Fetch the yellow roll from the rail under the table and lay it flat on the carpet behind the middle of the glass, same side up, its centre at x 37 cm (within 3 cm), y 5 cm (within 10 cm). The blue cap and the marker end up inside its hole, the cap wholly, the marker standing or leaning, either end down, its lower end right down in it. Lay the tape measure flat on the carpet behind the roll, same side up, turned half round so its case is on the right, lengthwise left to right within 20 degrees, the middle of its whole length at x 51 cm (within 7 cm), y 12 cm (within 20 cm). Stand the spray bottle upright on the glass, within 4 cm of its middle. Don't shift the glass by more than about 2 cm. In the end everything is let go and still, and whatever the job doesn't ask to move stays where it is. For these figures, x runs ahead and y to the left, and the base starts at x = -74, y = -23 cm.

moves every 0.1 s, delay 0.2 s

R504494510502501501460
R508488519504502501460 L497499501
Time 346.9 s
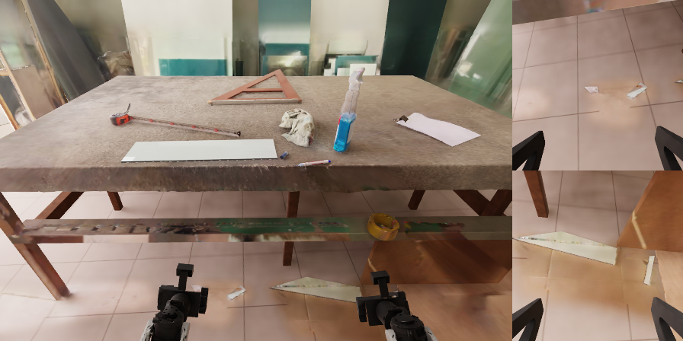C533 R588692359509563577599483502089e579660209 L445687363494559580599512498089e450660211 E500533

R513479534508504503474 L498499501
R515472543510505504494 L498499501
R516470547510506504500
R515470547510506504500
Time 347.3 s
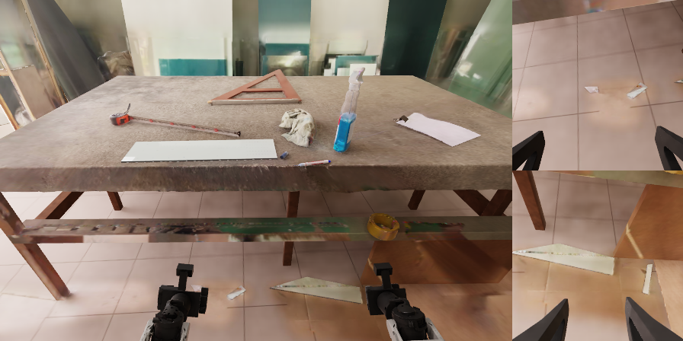C533 R592688367510558581599486497048e578660215 L445687363494559580599512498089e450660211 E500533

R515470547511505504500
R515470547511505504500
R515472544510505503500
R515473542509505503500
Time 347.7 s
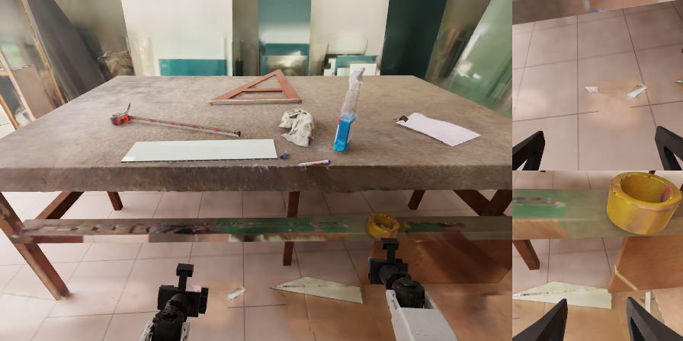C533 R597678383513548587599492489049e575658228 L445687363494559580599512498089e450660211 E500533

R510479533507504503500
R508485524505503502500
R503492512503501501500
R501500503
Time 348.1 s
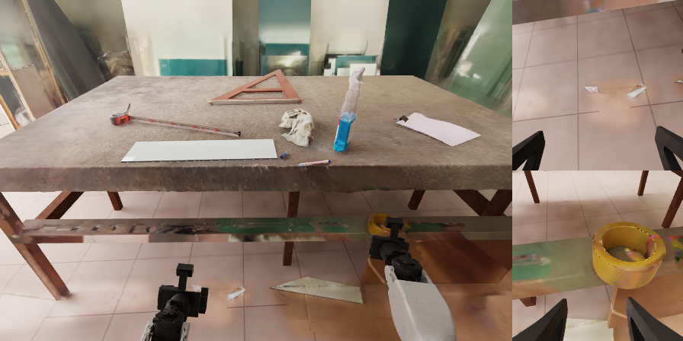C533 R604667400517537591598499482049e573655243 L445687363494559580599512498089e450660211 E500533

R501503499
R500502499
R500502499
R500502499
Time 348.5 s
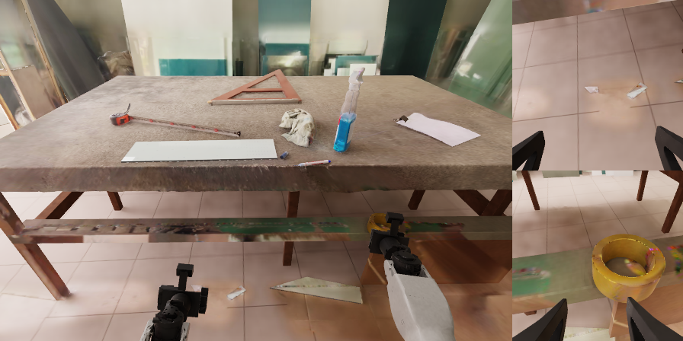C533 R604665402518535592598500481049e573654245 L445687363494559580599512498089e450660211 E500533

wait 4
R503500513
R505501526499500500500
R508499540
R509490549500500500500
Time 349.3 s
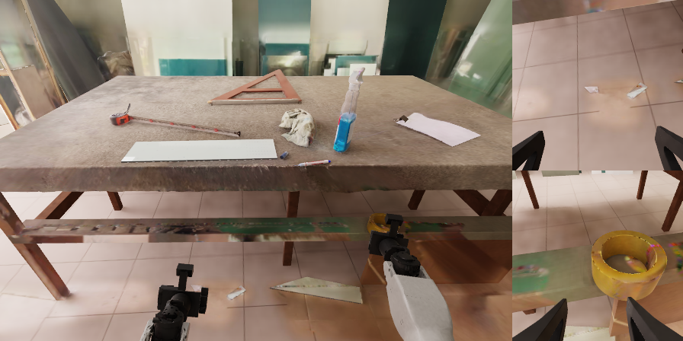C533 R604669403518537591598500481049e573653248 L445687363494559580599512498089e450660211 E500533

R511490547499500500500
R509493541497500500500
R505499525495500500500
R503503513493500500500
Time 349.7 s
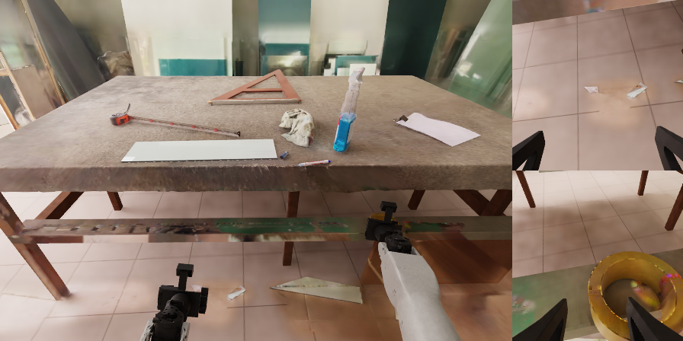C533 R608669419518539590598501480049e574646263 L445687363494559580599512498089e450660211 E500533

R502508505491500501500
R503509505491500501500
R503507506491500501500
R503503507492500501500
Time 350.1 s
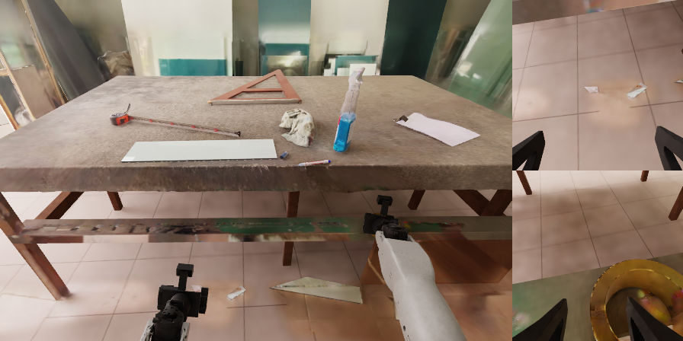C533 R608671424517547587598501480049e575641270 L445687363494559580599512498089e450660211 E500533

R503502507492500501500
R503504506492500501500
R503505506492499501500
R503507505491499501500
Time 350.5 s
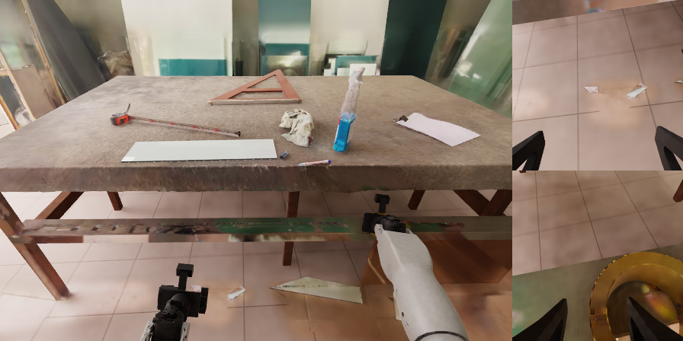C533 R608675426516559579598501480049e576636276 L445687363494559580599512498089e450660211 E500533

R503508504491500501500
R503508504492500501500
R501505502495500501460
R502503500497500500460
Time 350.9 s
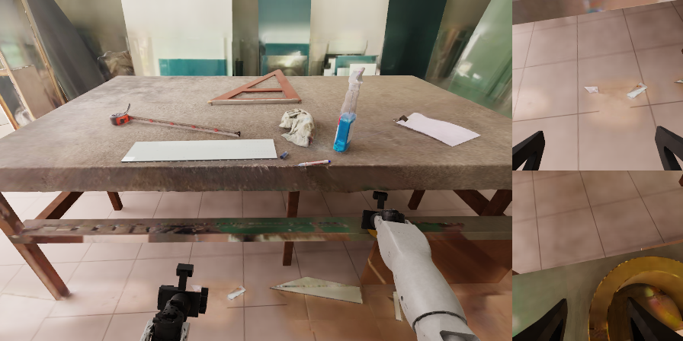C533 R609677428514567573598501480049e577631282 L445687363494559580599512498089e450660211 E500533

R501502499499500500464
R501503498499500500479
R500503498499500500480
R501503498499500500480
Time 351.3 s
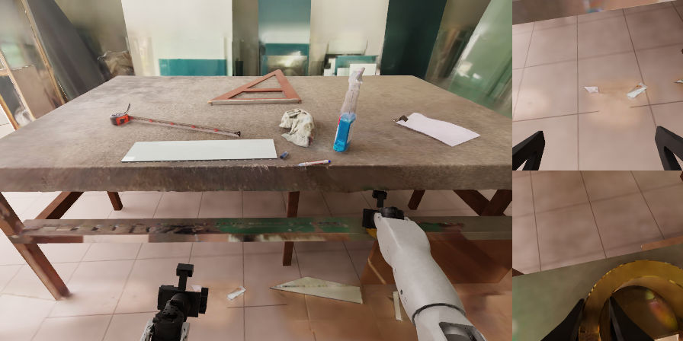C533 R609678429514569571598500480020e577629284 L445687363494559580599512498089e450660211 E500533

R501503498499500500480
R501502498
R501503498
R501502499
R501502499
R500502499
R500502499
R501502499
R501502499
R501502499
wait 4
R499490494 L490498498498504500500
R498479489 L481497496496508500500
R495481478 L466493494494512502500
R493483473503499499490 L454490494493514504500
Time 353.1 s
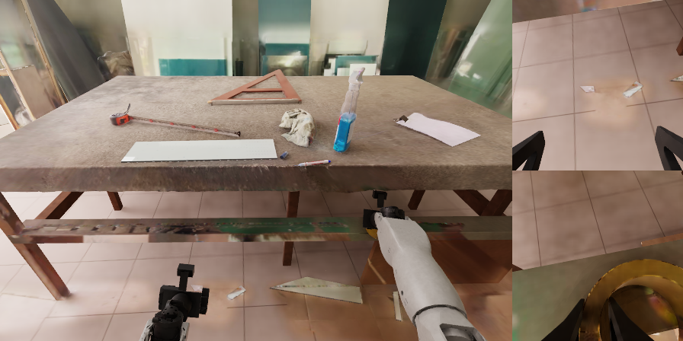C533 R609678426513571569598500481020e577630283 L446688363499561579599510493089e447660211 E500533

R495486481504500499490 L467492495494511503500e447487504
R493490482503500500490 L466492495494512502500e443482505
R491486482504500500490 L463491495493514501500
R491483488504499500490 L470493497495510501500e451480506
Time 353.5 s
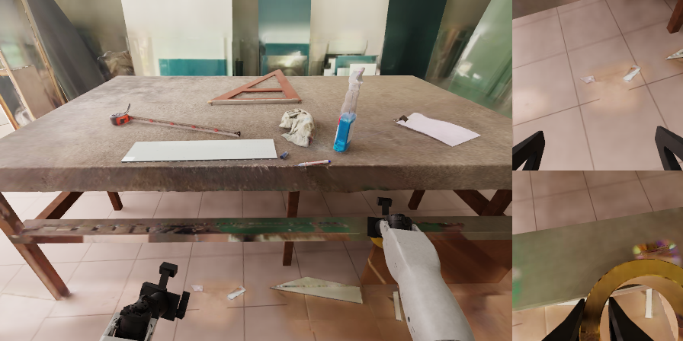C533 R608677416514572568598499481020e577639273 L435686360508567574597511479089e430656211 E500533

R494486494504500500490 L462492496494511503500e445474507
R495488497503500500490 L461491495493514502500
R496482502505500500490 L470493496494511502500e455473508
R494481500505499500490 L463492497494510503500e456471510
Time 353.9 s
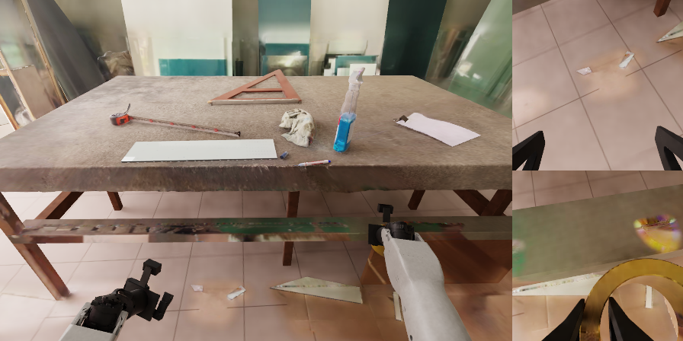C533 R606678408514573567598499481019e576644265 L424684358521573565592508462089e410648214 E500533

R493483496504499500490 L462492497493510502500
R493483495504499500490 L463493497493509502500
R491487493503499500490 L459493499493506503500
R489486492504499501490 L460493500493505503500
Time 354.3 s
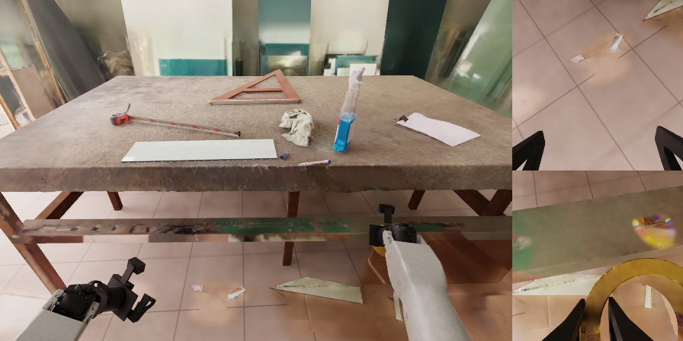C533 R605676405514572568598499482019e576646262 L412683355529579554585505447089e394638217 E500533

R489483493504498501490 L459494499492505503500
R491484498504499500490e503504492 L472494501495503502500
R491485496504499500490 L469494503495501503500
R491483493505498499490 L468497502494500503500
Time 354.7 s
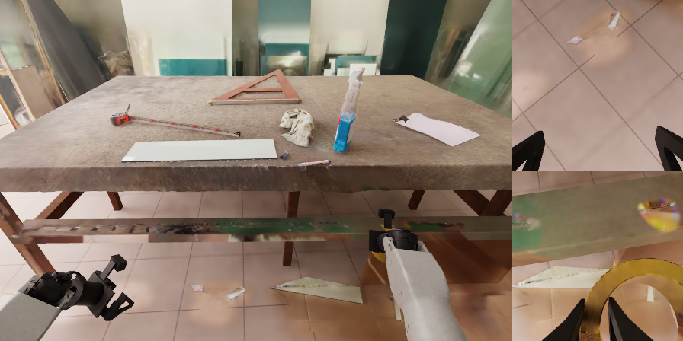C533 R602677400512572568599500483019e575649257 L398682354531585543580501440089e383628222 E500533

R489481490505497499490 L461498500492500503500
R492485495504498500490 L469496501495499503500
R485486491503497500490 L468493505495497504500
R478483485504495500490 L467497504493496504500
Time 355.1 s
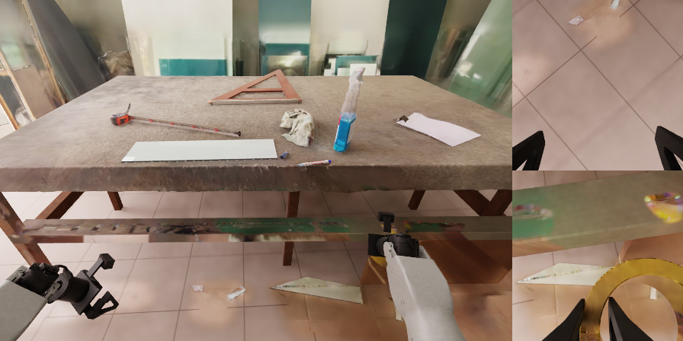C533 R599676395510571569599500485019e576651251 L388682353529589534580497440089e379622227 E500533

R470479481505493500490 L460499503492495504500
R480485488504495500490e527503480 L471497503495496503500
R487486486503496499490e529502482 L471495505496495503500
R486482485504496498490 L470498504494494504500
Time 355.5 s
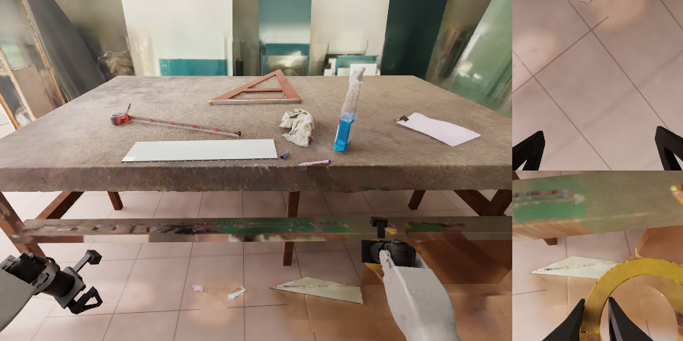C533 R589674388504571570600502493019e579654244 L376682354523593527583496444089e376617233 E500533

R473478484505492499490 L463500505492492505500
R477483490504494500490 L473497505495494504500
R477484489504495501490 L475494507497494503500
R473484486504494500490 L475497505496493503500
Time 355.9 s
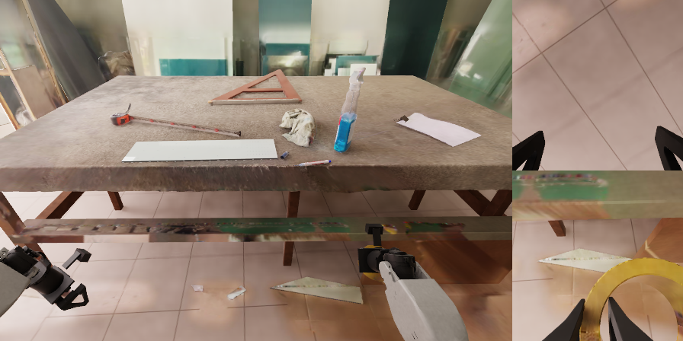C533 R583673381500571571600501499019e588655236 L364683355517597520587495451089e376614239 E500533

R469481483505492500490 L468502503493491505500
R478484489504494500490 L479499505496494503500
R478485489504495501490 L488496507498496502500
R472484486504494501490 L492498505498497501500
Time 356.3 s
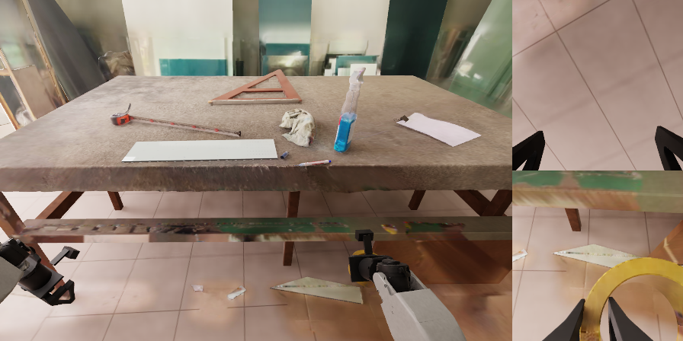C533 R573672374494570571600501508019e591655230 L353683355509599514591497460089e376612244 E500533

R465480483505492501490e517497489 L488502501497496502500
R474483488504494501490e520495495 L491501502498497501500
R480483489504495500490 L493499503499498501500
R480481489505495500490 L493500502498498501500
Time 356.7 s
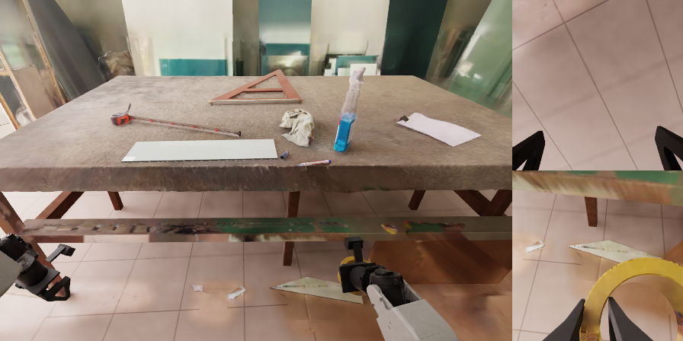C533 R563671368488570571599502515019e594656226 L349683356507599511593498464089e377611248 E500533

R467480484505492501490e515496494 L492500502498498501500
R472483489504494502490e517495498 L495500502
R477483489505495501490 L495499503499498501500
R479481489506495500490 L493501501498497501500
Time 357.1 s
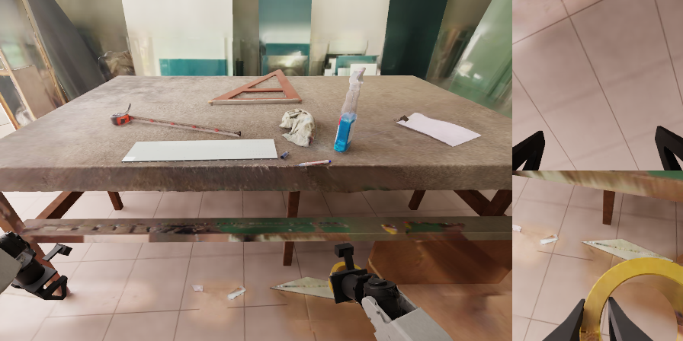C533 R554670361482569570597501523019e599654222 L346683357505599509594499466089e378610251 E500533

R468480484505492501490 L491501502498497501500
R471483488504494502490e517493503 L494499503
R475483488504495502490e520492505 L498499502
R476482487505493501490
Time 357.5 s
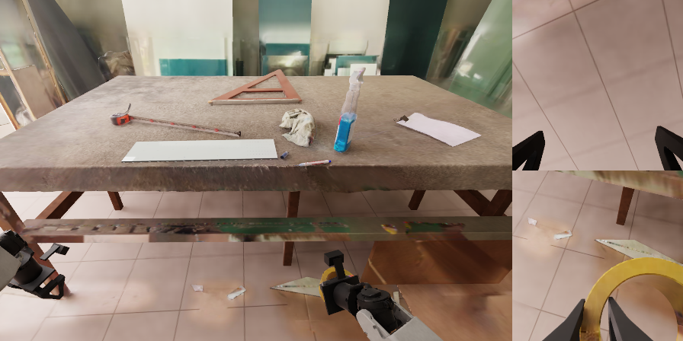C533 R546669354477569569595501531019e604653220 L343683357503600507595499469089e379609253 E500533

R473476488506493501490
R476479492505495502490
R471482489504494503490e513493510
R468483485504493503490e516491512
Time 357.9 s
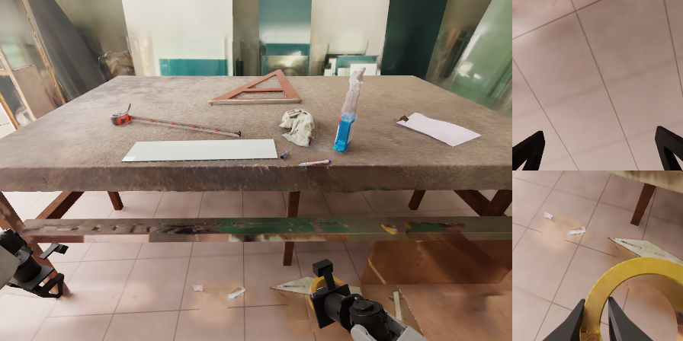C533 R535669346471568567592501540019e610651220 L342683358503600507595499470089e379609254 E500533

R467479484505492502490
R480478494505496502490
R476479492505496502490e508494513
R468480486504493502490e510492516
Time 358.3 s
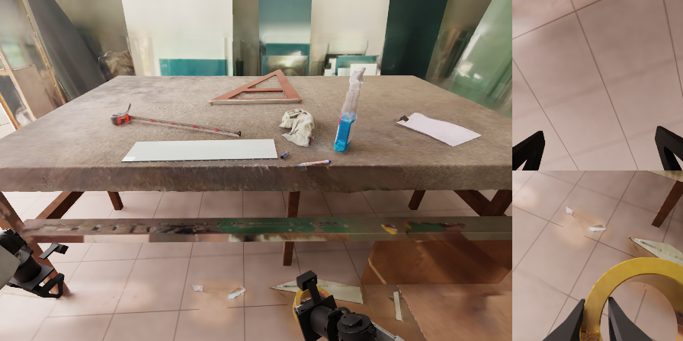C533 R525669338464568563588502548019e613649221 L342683358503600507595499470089e379609254 E500533

R462478482504491503490
R477479492505495503490
R477481492505495502490e506494515
R469481486504493503490e506493519
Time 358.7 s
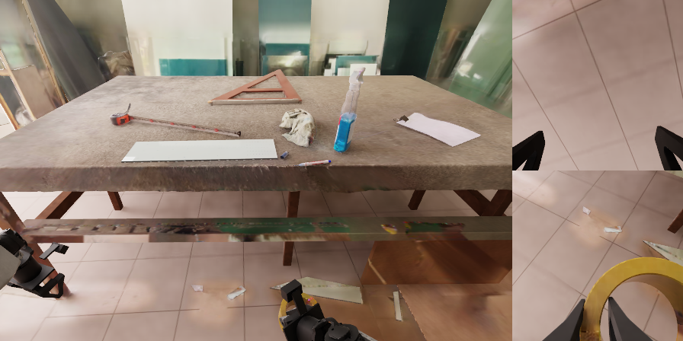C533 R514667331458568561583502555019e616647225 L342683358503600507595499470089e379609254 E500533

R464478482504492503490
R475478492505495503490
R474480491505495503490e500496517
R468481486504493503490e500495521
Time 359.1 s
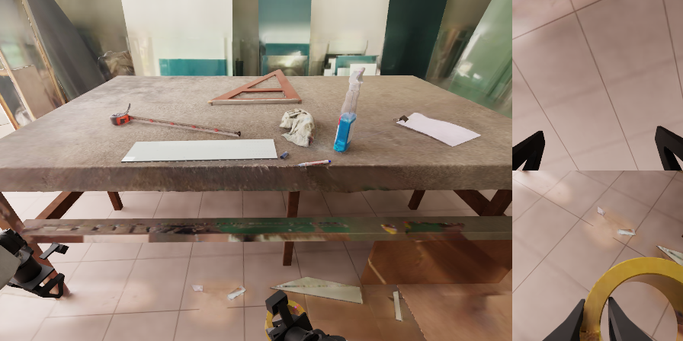C533 R505666324453567558578501562019e617646228 L342683358503600507595499470089e379609254 E500533

R463478483504492504490
R474479490504495504490
R475480491504496503490e497497518 Le504504502
R472481488503495503490e498495522 Le504504502
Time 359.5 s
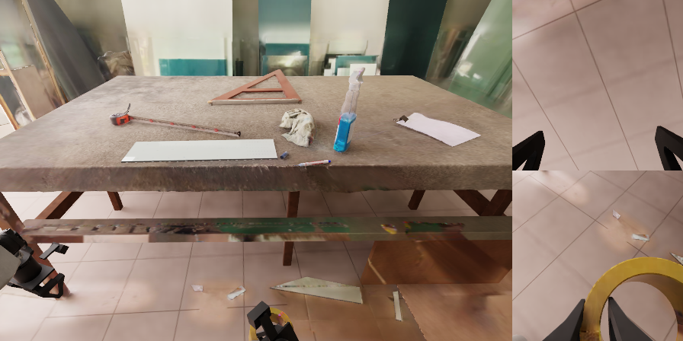C533 R496665317448566555573500568019e616645233 L342683358503600507595499470089e379609254 E500533

R472479489503494504490 L502501501
R478478494504496504490 L502503499
R481480495504497504490
R482481495503497504490e500493520 L499498500
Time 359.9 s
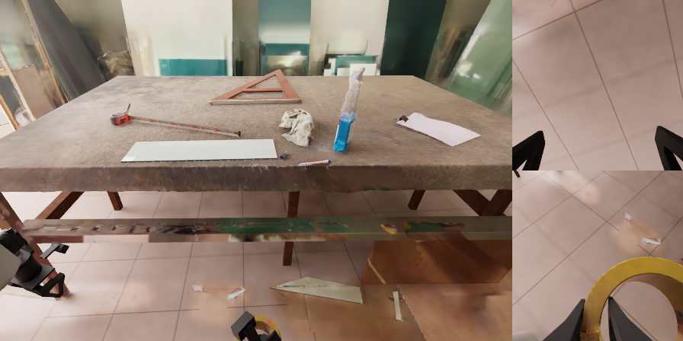C533 R488664312445566552569500573019e615644238 L343683358503600507595499470089e380610255 E500533

R483483494502497504490e502491523
R487481500503497503490
R492480506505499503490
R490484500503499503490
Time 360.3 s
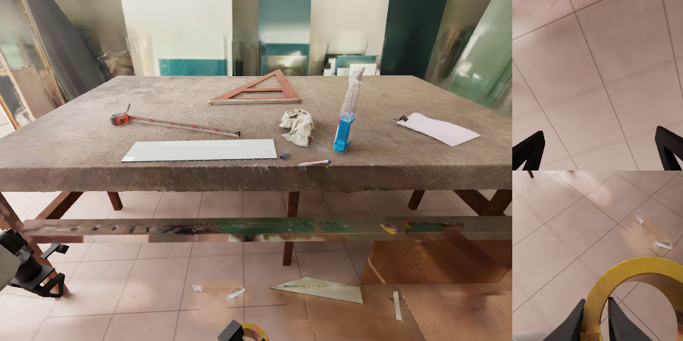C533 R483663307442565549565501576019e614643242 L343683358503600507595499470089e380610255 E500533

R489485497502498503490e501492517
R489486497502498503490e503490520
R492483502503499503490
R497482508504501503490
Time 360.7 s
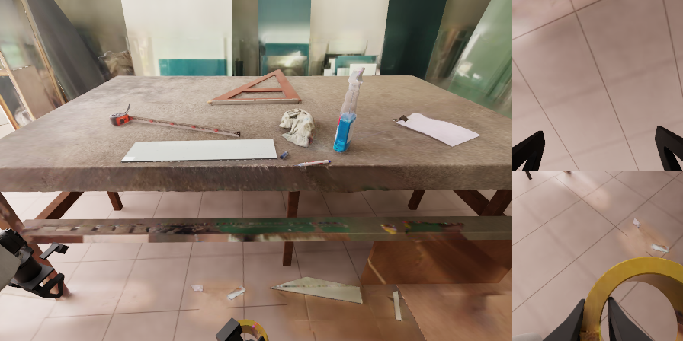C533 R481663306442565548564501577019e615642245 L342683358503600507595499470089e380610254 E500533

R496485504503500503490
R495486501502500503490
R495486502502500503490
R494487500502500503490
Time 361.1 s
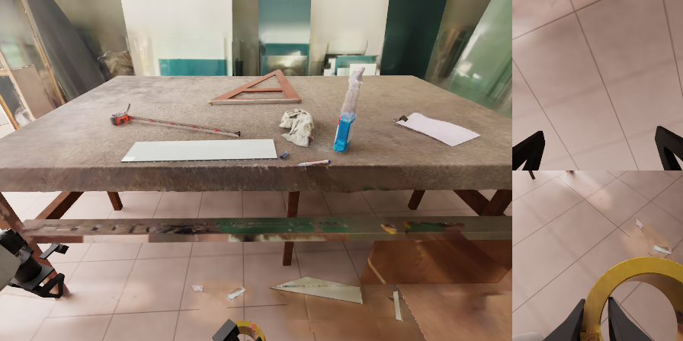C533 R481662307442565549564500577019e615641248 L342683358503600507595499470089e380610255 E500533

R496489501502500503490
R498493501
R499497501
hold
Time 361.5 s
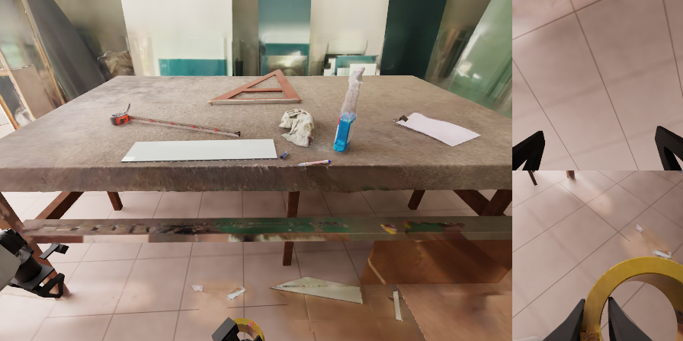C533 R480660307440563550564500577019e615641248 L342683358503600507595499470089e380610255 E500533

hold
R500493500e500493500 L499493500e501493502
R500486500e500486500 L499486500e501486502
R500480500e500480501 L500480501e500480501
R500478500e500478500 L500478501e500477502
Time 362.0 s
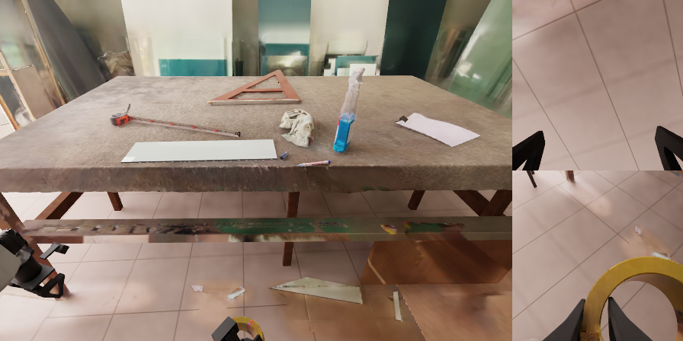C533 R480659307440562550564500577019e615640248 L343682358503600507595499470089e380610255 E500533

R500478500e500476499 L498477500e500475501
R500477500e500477499 L499476500e500475501
R500478499e500478499 L498476500e500476501
R500479499e500478499 L499477500e500477501
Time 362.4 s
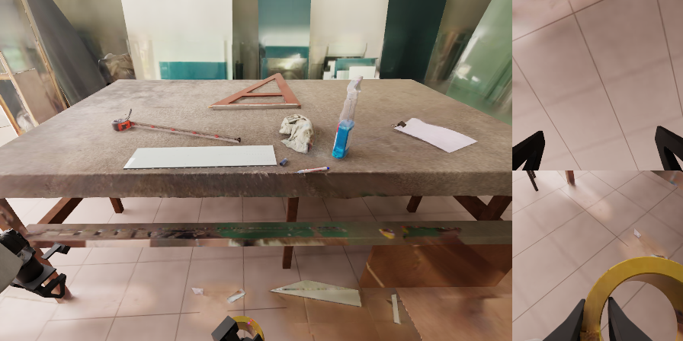C533 R480660309440562551565500576019e615641250 L344684360504600507595499469089e380612257 E500533

R500479499e500478500 L499477500e500477501
R500478500e500478500 L499477500e500476501
R500479499e500478499 L498476500e499476501
R500479499e500478499 L498476500e499476501
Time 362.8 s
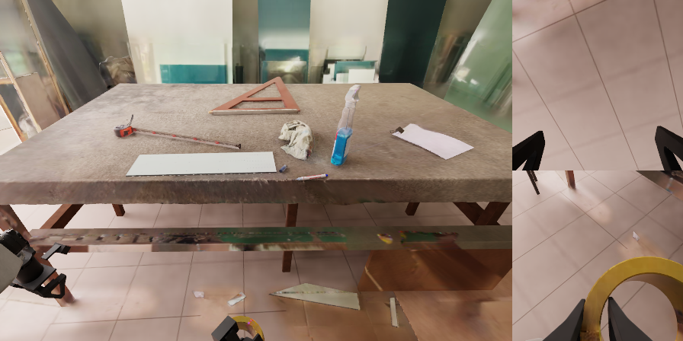C533 R482655310440562550564500577019e618637252 L346680360504600507595499470089e384607257 E500533

R501479499e500478499 L498476500e500476501
R501479500e500478499 L499476501e500476501
R500478500e500478500 L499476501e500476501
R500478500e499478500 L498476500e500476501
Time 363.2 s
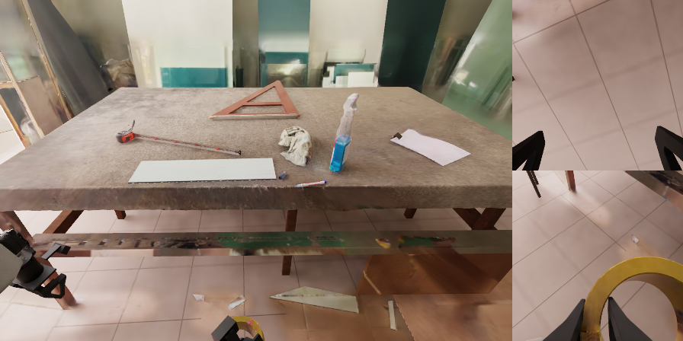C533 R481656307440562550564500577019e617638249 L345681357504600507595499470089e383608254 E500533

R500478500e500478500 L498476500e500477501
R500479499e500478499 L499477500e500476501
R500479499e500478500 L498476500e499476501
R500479499e500478499 L498476500e499476501
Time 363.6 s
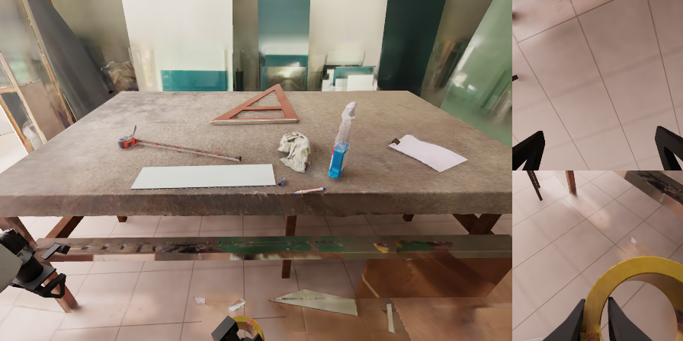C533 R481655308439562550563500577019e617637250 L344680357504600507596499471089e382607254 E500533

R500479499e500478499 L499476500e500477501
R500479499e500478499 L499477500e500477501
R500479499e500478500 L499477500e500476501
R500479499e500478500 L498477500e499476501
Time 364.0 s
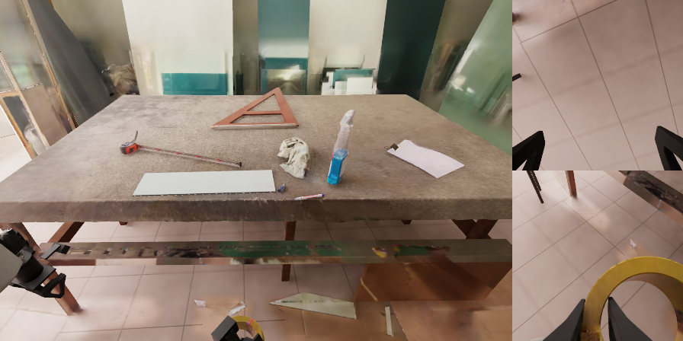C533 R482654309440562551564500577019e617636249 L346679359504600507595499469089e383606256 E500533

R500479499e500478499 L498476500e500476501
R500479499e500478499 L499477500e500477501
R500479499e500478499 L499477500e500477501
R500479499e500478500 L499476501e499476501
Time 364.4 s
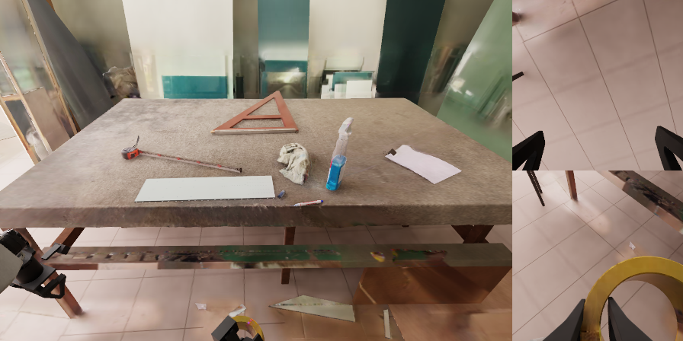C534 R482658306440562551564500577019e617640247 L346683357503600506595499469089e383611254 E500533

R500479499e500478500 L498476501e499476501
R500479499e500478499 L498476500e500476501
R500479499e500478499 L499476500e500477501
R500479499e500478499 L499477500e500477501
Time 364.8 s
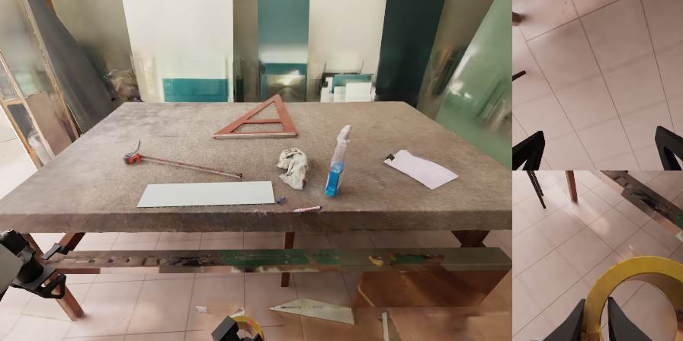C533 R481655306440562550564500577019e617637248 L345680356503600506595499470089e383607253 E500533

R500479499e500478499 L498476500e499476501
R500479499e500478500 L498476500e499476501
R500478500e500478500 L498476500e499476501
R500478500e500478500 L499477500e500477501
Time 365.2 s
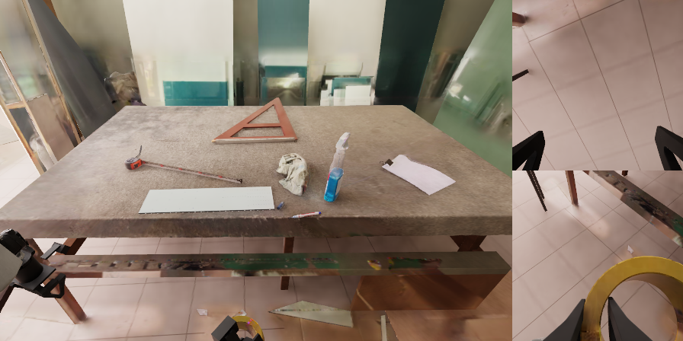C533 R480652309439562550563500577019e616633251 L343676357504600507596499471089e382604255 E500533

R500478499e500478500 L499477500e500477501
R501478499e500478500 L499477500e500476501
R500478500e500478500 L498476500e500476501
R500478499e500478500 L498476500e500476501
